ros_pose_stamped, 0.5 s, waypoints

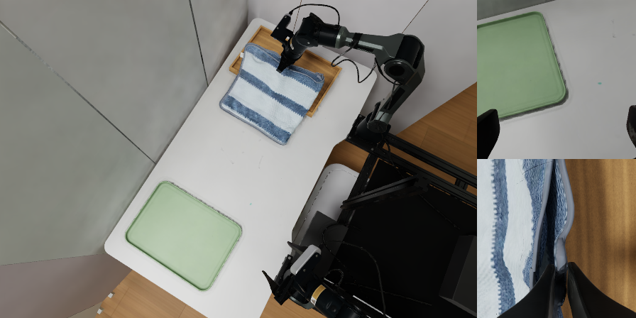R 385 -341 206, 24 -18 -95, -10 -98 16, 9. L 96 279 257, 77 -15 -62, -25 -97 -7, 100. Camera 221 282 1088, 14 -23 -96, -87 -50 0
right_pose: {position: {x: 0.3849, y: -0.3407, z: 0.2059}, orientation: {x: 0.987, y: -0.040, z: 0.126, w: 0.088}}
right_gripper: {position: 0.0092}
left_pose: {position: {x: 0.0964, y: 0.2785, z: 0.2565}, orientation: {x: 0.890, y: -0.130, z: 0.436, w: 0.022}}
left_gripper: {position: 0.0998}

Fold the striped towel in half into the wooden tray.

right_pose: {position: {x: 0.3861, y: -0.4095, z: 0.2277}, orientation: {x: 0.983, y: -0.029, z: 0.131, w: 0.124}}
right_gripper: {position: 0.0000}
